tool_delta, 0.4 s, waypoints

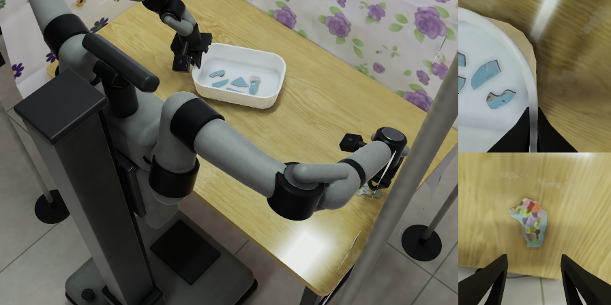R 362 1197 708, 1 100 0, 52 0 85, 49. L -88 1199 1083, 15 99 -5, -96 16 24, 5. Base. Camera 1260, 0 84 55, 100 0 0

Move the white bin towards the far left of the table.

R500500500500500500501 L395593470498496478495 B500500500
